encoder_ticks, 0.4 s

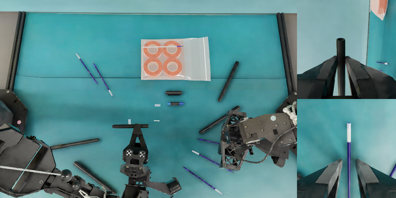R joints 13 0 48 1 43 -157, -55 -212 12, 1 -2 -100, -98 20 -1, 16. L joints -29 47 -3 73 107 -44, -31 33 103, 99 -10 1, 1 3 -100, 9. Camera -167 7 801, 30 0 -95, 1 -100 0
2194,2054,2594,2061,2534,258,16,1713,2578,2017,2883,3264,1543,9

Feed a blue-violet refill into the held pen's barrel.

2192,2056,2593,2064,2531,260,0,1713,2578,2017,2883,3264,1543,0
